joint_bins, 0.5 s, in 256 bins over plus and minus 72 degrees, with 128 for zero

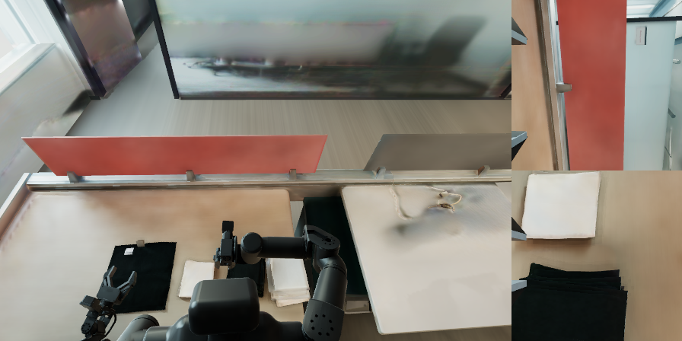R joints -69 -26 88 -115 -155 1 -83, 314 45 184, 0 13 -99, -1 -99 -13, 39. L joints 45 20 32 -106 38 -21 -38, 295 442 213, 97 -25 1, -25 -97 0, 82. Camera -54 -57 1277, 63 -3 -78, -3 -100 2

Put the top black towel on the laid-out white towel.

121 87 132 119 125 154 147 95 128 128 128 128 128 128 128 193
